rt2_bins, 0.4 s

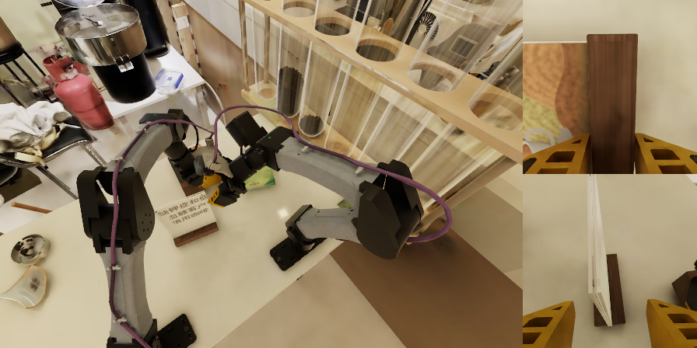R 203 -65 173, 20 82 -53, 97 -26 -3, 44. L 336 -83 58, -15 -22 -96, -99 8 14, 23. Camera -123 4 705, 46 -33 -83, -58 -81 0

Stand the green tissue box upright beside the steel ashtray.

0 126 98 122 122 127 103 7 118 154 169 125 100 115 255
